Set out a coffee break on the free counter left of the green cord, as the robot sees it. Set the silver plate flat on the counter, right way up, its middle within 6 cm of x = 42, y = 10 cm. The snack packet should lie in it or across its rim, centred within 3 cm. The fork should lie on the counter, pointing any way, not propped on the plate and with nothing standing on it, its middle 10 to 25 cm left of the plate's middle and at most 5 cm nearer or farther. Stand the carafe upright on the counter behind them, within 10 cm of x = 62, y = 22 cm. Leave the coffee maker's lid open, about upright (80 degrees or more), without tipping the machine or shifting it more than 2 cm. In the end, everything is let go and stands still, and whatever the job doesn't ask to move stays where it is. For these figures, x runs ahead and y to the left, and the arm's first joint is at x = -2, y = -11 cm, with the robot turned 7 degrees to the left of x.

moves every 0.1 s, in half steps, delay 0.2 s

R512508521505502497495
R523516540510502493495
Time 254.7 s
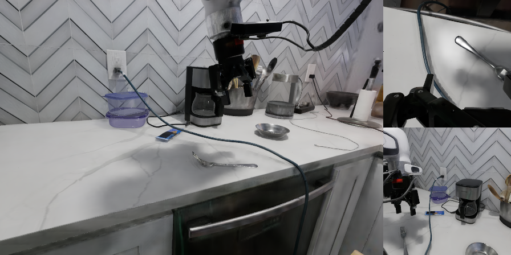C518 R534527384528596493423518439084e573439287

R536524565516504491487
R546532580520506486491
R550534585520508486494
R549534588522508486491
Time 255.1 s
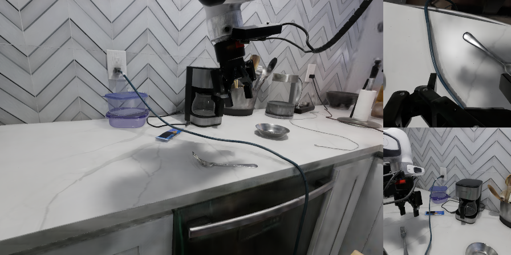C518 R536529390531595497423523440073e573439289

R549534588523508487491
R547532588523508487493
R535522566517506490500
R535520566517506490491
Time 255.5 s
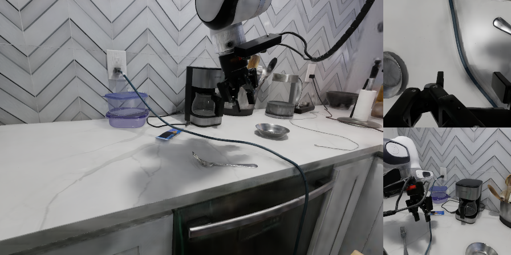C518 R543534402537593505424534445060e571439294

R536520574519506489490
R543520584523506487493
R546526591523508487492
R547528593523508487492
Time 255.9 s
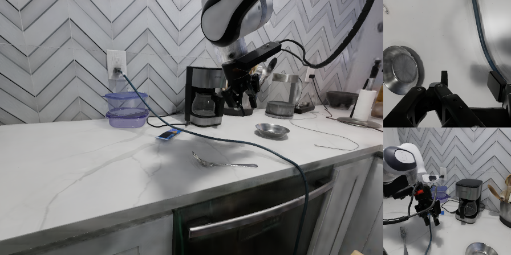C518 R549538411542590512424542450051e569440299

R538524582519506489495
R532520575517506490495
R527514564516506491495
R525510559516504491495
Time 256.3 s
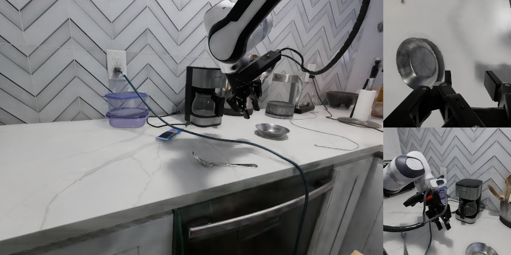C518 R556542422548586519426551456043e567442305

R518506549513504494500
R515504542511502495500
R515504537509502496500
R514502535509502496500
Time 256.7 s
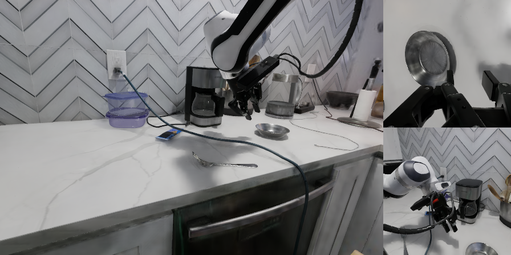C518 R559545428551583522427556460038e566443310

R515502533509502496500
R511502528507502497500
R511502528507502497500
R511502528507502497500
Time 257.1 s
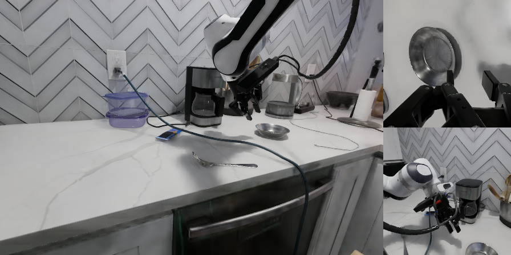C518 R560546431552582524428558462038e565444312

R511500528508502498500
R508500523508502498500
R507498519506502499500
R505498515
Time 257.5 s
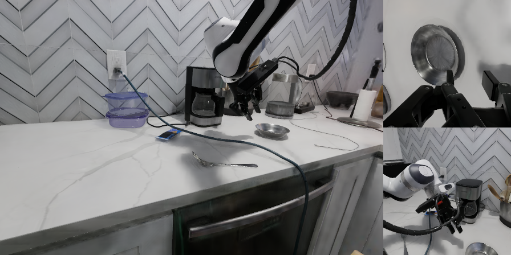C518 R561546433553581525428559463038e565445314

R505496515
R505496515
R505498511
R503500507
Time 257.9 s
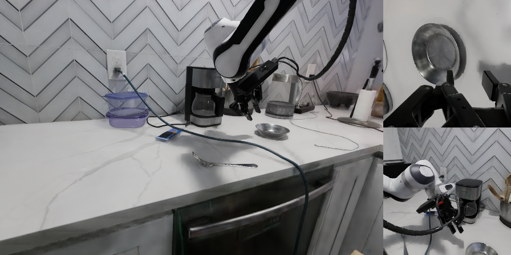C518 R561546434553581526428559464038e564445314

R502500504
hold
hold
hold
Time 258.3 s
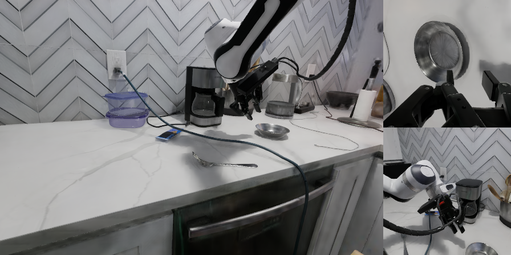C518 R562546435554580526428560465038e564445315

hold
R512520503500498500493
R524540509500498500493
R534558513499500498493
R540566510
R535560508
R528550507
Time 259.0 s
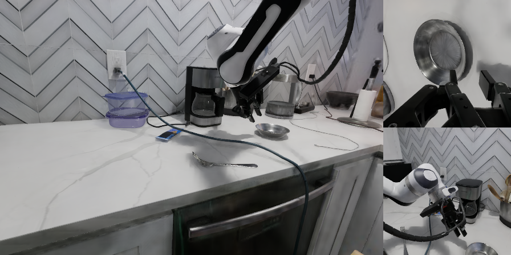C518 R565550438554580527428560465030e564446317

R521538503
R516530501
R513522500
R511518499
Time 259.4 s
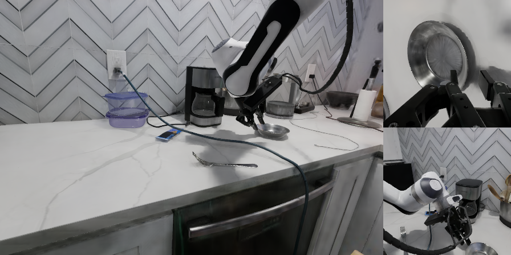C518 R570558440555579526429561465029e564448322

R511516499
R511516499
R511516499
R511516499
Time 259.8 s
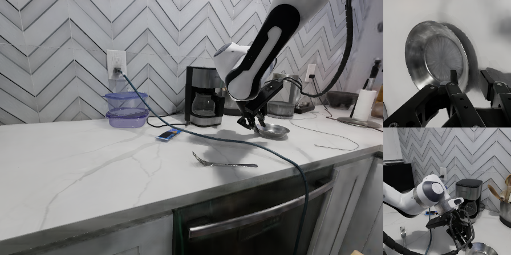C518 R572561440555580526429561465029e564449324

R507512497
R503508497
R502504495
R500500496
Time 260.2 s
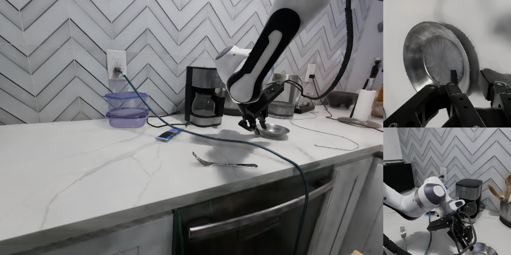C518 R573563441555580526429561465029e564450325

R500500496
R500500496
R500500496
R500500496
R502500495
R502500495
R500500496
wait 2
R501496497
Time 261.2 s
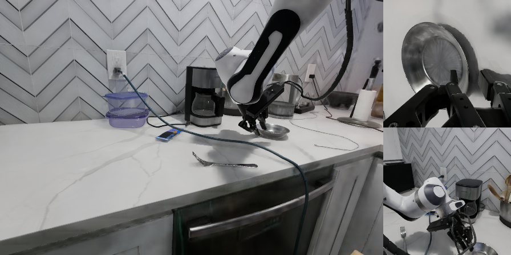C518 R573564441554580526428561465029e564450325

R501496497
R501496497
hold
hold
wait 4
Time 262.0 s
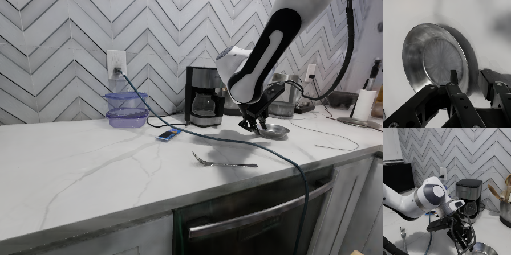C518 R573563440554580526428560465029e564450324

hold
R501500502500500500471
R501500502500500500471
R501500502500500500475
R499500503500500500484
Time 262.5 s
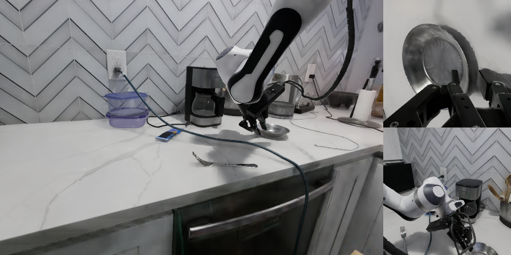C518 R573563440554580526428560465021e564450324

R498500501500500500494
hold
hold
hold
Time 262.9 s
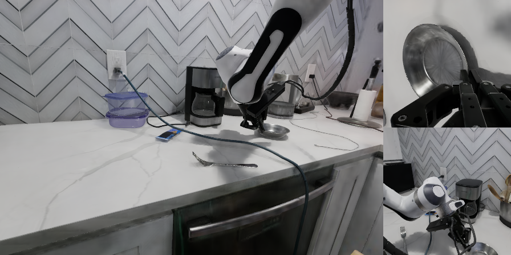C518 R573563440554580527428561465003e564449324

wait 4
R492478497500502500497
R485454491500504500497
R460428470500510500497
R435406449498516501497
R419418434498518501497
R415436429497518499497
R419458429497518499497
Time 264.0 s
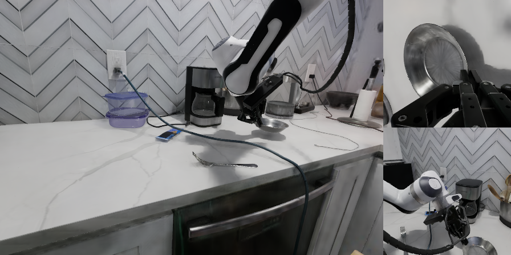C518 R568555438555580526427560468003e564448320

R446478445496514500497
R449490446496514500497
R446494445496516500497
R434494438497516499497
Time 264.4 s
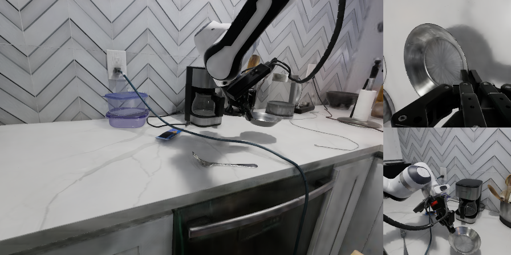C518 R556548429556580523425560473003e562445314

R445492448497512499497
R440490446497512499497
R438490442496514500497
R431492437496516500497
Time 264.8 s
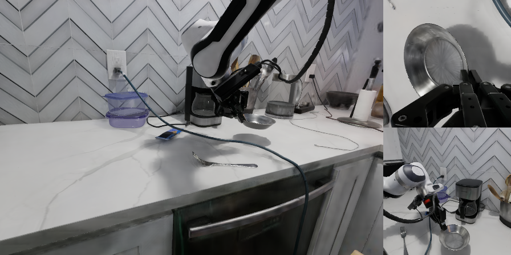C518 R547549423557580520424560477003e561445313

R444492449496512500497
R441492448497512497497
R439494444497514497497
R430494438496516500497
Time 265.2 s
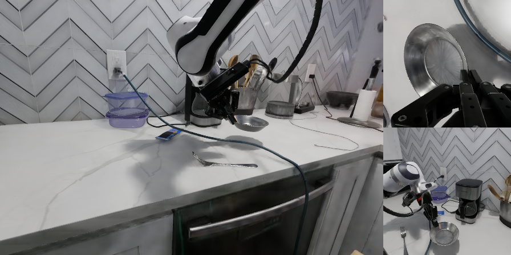C518 R538549415558580518423560480003e559445311

R443496452496512500497
R438496451495512498497
R435498450495514498497
R425500442495516498497
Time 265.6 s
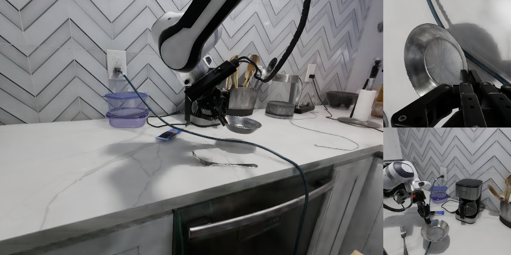C518 R529548408558580516422560483003e557445310

R437502454495514498497
R434504453495512498497
R433504449495514498497
R425504442495516498497
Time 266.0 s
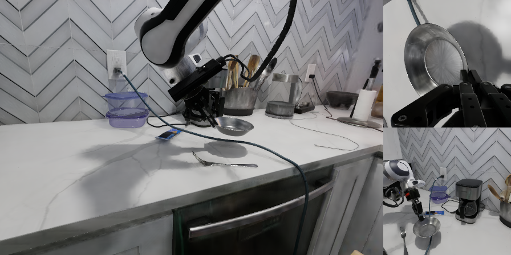C518 R520548401558580513421560487003e554446310

R439502453494512496497
R434502451494512496497
R430502448492514497497
R422504441492516497497
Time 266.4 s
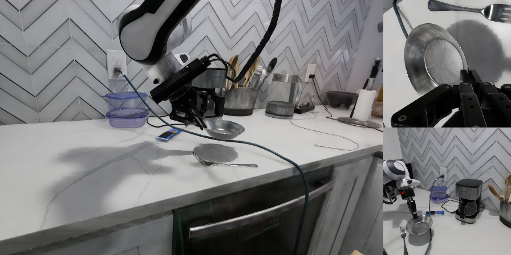C518 R511548394559580511420560491003e551447310

R436502452492514497497
R434502451494512496497
R430502448495514498497
R421502439495516498497
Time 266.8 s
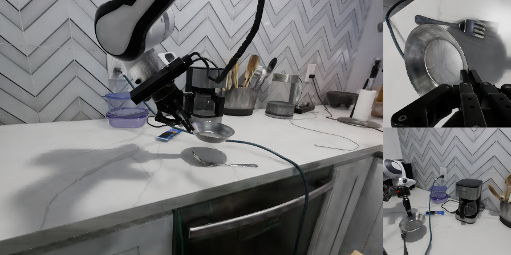C518 R501548387559580508420560494003e547449311

R437502450492512497497
R434504447492512497497
R429504447492514497497
R421504439492516497497
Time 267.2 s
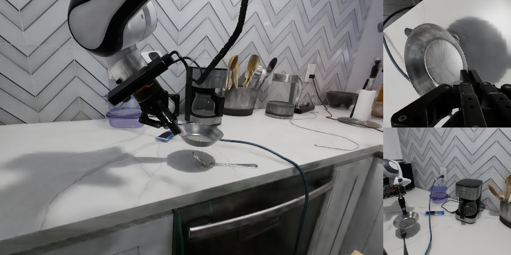C518 R492548381559580506420559498003e543451312

R435504450494512496497
R432508448494512496497
R430512444492512497497
R429514442492514497497
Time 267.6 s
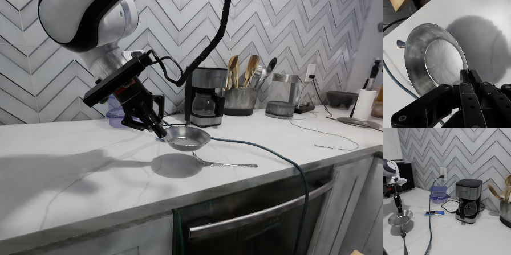C518 R483549374559581504419559501003e538454313

R430524444492512497497
R436532448491512495497
R449532455491510495497
R462536465493508494497
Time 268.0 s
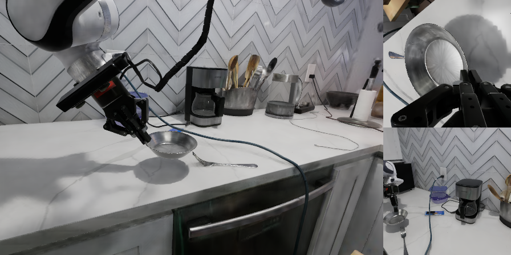C518 R474551367559581501419559504003e533457314

R472534473493506494497
R478530477492506497497
R484526479492506497497
R485522481493504499497
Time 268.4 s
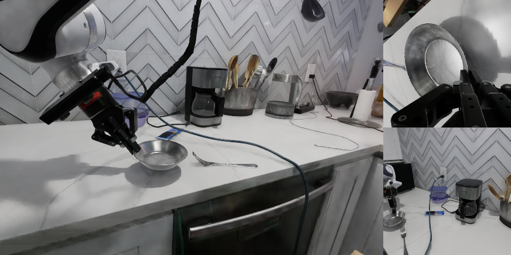C518 R469557364560580500420559506003e529461315

R485520483493504499497
R485522483493504499497
R484518483496504500497
R484520485496504500497
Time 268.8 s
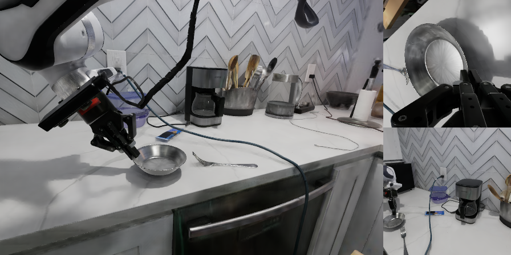C518 R468560363560580499421560506003e527463316

R484520485494504501497
R487516486494502501497
R487512486494502501497
R487510486
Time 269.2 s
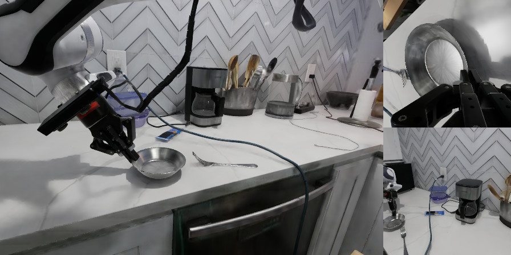C518 R468562363561579499421561506003e527464317

R487508486
R487506486
R487506486
R491506489
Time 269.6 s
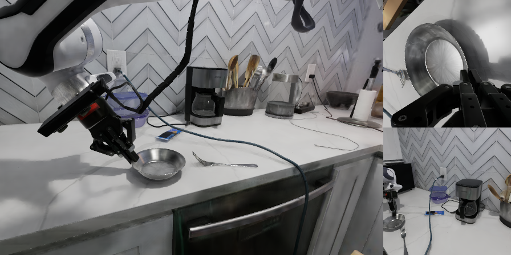C518 R468562363561579498421561506003e526464317

R494504492
R497502495
R500502496
hold
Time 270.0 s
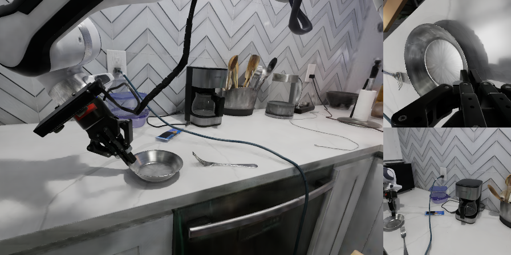C518 R466563362560580497420560506003e526464317

hold
hold
hold
hold
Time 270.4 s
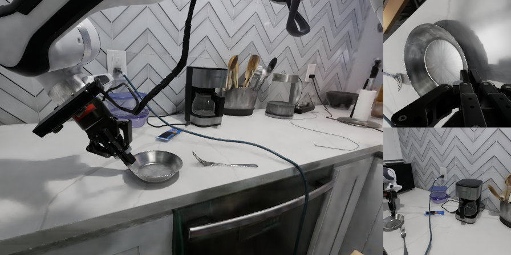C518 R466563361560580496421560506003e525465317

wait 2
R503500501500500500523
R503500501500500500523
R501500502500500500520
R502498504502500499511
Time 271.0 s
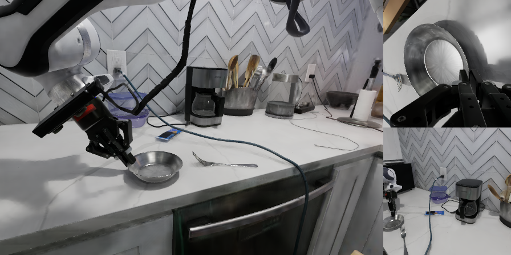C518 R466563361560580496421561505010e525465317

R502496504
R502496504
R502496504
R502496504
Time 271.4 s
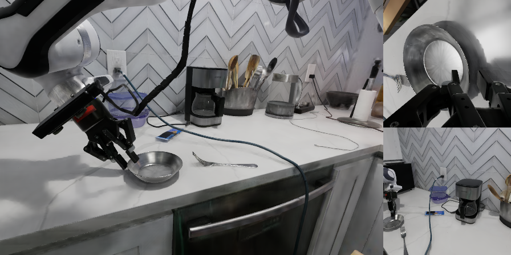C518 R466563361560580495421561505026e525465317

R502496504
R502496504
R502496504
R501496502
R488478503
R475460503
R464436523503502505500
R457422546504504509500
R479438569505506515500
R502460585504508518500
